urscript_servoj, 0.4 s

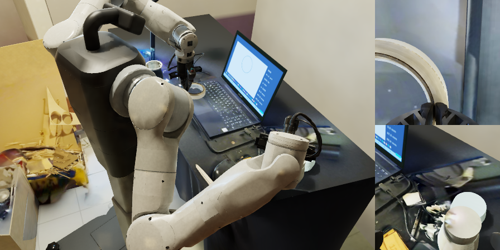R joints -132 -63 167 -130 18 49 77, 251 -410 253, 76 29 -59, 37 -93 2, 82. L joints 159 63 -130 -88 -37 17 -50, 445 158 59, 0 0 -100, -92 39 0, 2. Camera -342 -614 853, 53 51 -68, 69 -72 0
servoj([-2.2955, -1.0978, 2.9155, -2.2684, 0.3214, 0.8524, 1.3476]) # right
rq_move(0) # right
servoj([2.7816, 1.0963, -2.2650, -1.5340, -0.6456, 0.2988, -0.8706]) # left
rq_move(250) # left

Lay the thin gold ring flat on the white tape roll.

servoj([2.7812, 1.0969, -2.2646, -1.5331, -0.6459, 0.2986, -0.8656]) # left
rq_move(199) # left
